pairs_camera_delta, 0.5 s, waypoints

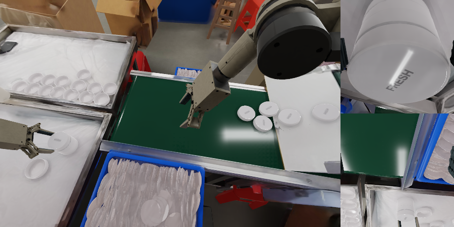R 38 4 459, -37 45 81, -2 87 -50, 75. L -484 120 604, 34 36 87, -36 -80 48, 72. Base. Head 0 60. Camera 637, 0 -49 -87

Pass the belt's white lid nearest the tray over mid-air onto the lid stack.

R: rotation rx=-0.1 ry=+0.0 rz=+0.1 grip=-1 | L: position x=+0 y=+2 z=+2 rotation rx=-0.4 ry=+0.0 rz=+0.0 grip=+3 | base forward=+0 left=+0 turn_left=+0.0 | head pan=+0.1 tilt=-0.1
